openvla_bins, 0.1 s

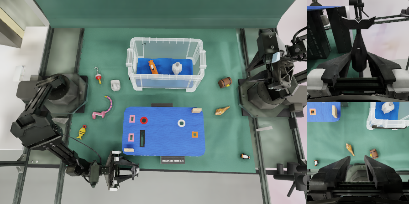R 312 -89 612, -41 27 87, 2 -95 30, 30. L -78 278 772, 100 -1 -9, -1 98 -21, 29. Camera 873, -1 -30 -95

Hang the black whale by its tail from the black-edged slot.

128 128 128 128 128 128 102 131 118 131 128 128 128 0
